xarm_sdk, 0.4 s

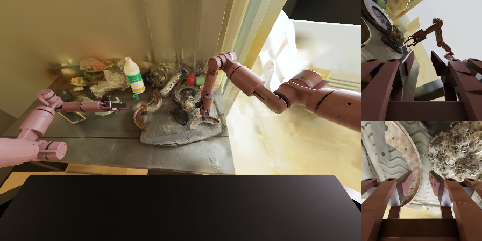R 522 -132 51, -1 0 -100, 98 22 -1, 35. L 472 274 188, 0 -100 0, -48 0 88, 36. Base. Head 0 54. Camera 61 2 645, 58 0 -81, 0 -100 0
right.set_servo_cartesian([521.8, -131.8, 50.7, -179.7, 0.0, 102.7])
right.set_gripper_position(363)
left.set_servo_cartesian([472.1, 274.2, 188.0, 90.0, -28.6, 0.1])
left.set_gripper_position(371)
base.move(0.0, 0.0, 0.0)
head.move(0.0, 54.3)

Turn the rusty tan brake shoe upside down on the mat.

right.set_servo_cartesian([520.0, -130.8, 61.0, -179.6, 0.1, 103.0])
right.set_gripper_position(379)
left.set_servo_cartesian([472.1, 274.2, 187.9, 90.0, -28.5, 0.1])
left.set_gripper_position(374)
base.move(-0.1, 0.0, 0.0)
